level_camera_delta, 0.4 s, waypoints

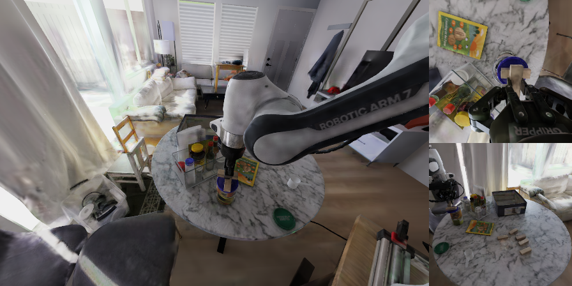R 73 394 343, 1 100 8, -15 8 -99, 24. Camera 577, 4 60 80, 100 -6 0

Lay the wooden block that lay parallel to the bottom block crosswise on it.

R505518500501501498476
